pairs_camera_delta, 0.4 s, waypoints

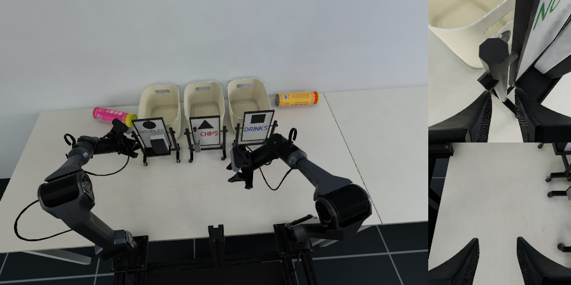R 62 114 842, -63 47 62, -8 -83 55, 43. L -330 8 966, 42 -1 91, 78 51 -36, 24. Camera 941, -3 -55 -84

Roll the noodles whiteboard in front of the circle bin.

R: position x=+0 y=+0 z=+0 rotation rx=+0.0 ry=+0.0 rz=-0.1 grip=+1 | L: position x=-18 y=+13 z=-26 rotation rx=+0.1 ry=+0.3 rz=+1.0 grip=+1
